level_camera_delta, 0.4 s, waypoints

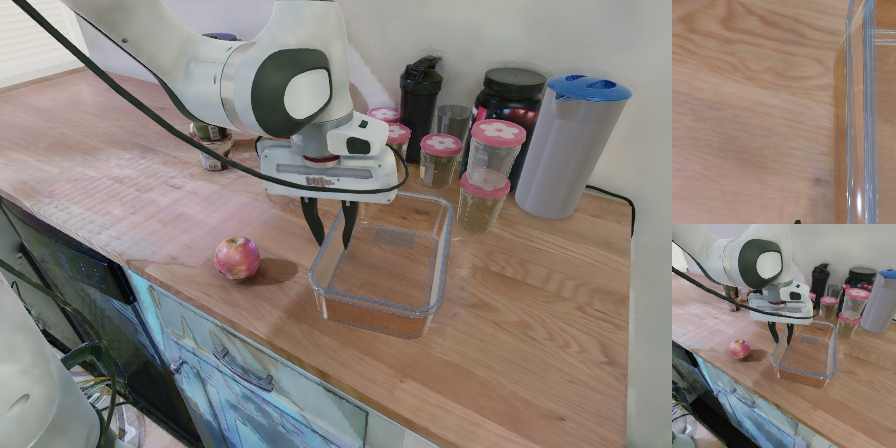R -4 408 493, 8 100 -3, 96 -9 -28, 35. Camera 463, 0 61 79, 100 0 0

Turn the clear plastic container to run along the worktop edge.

R502505500500501500465
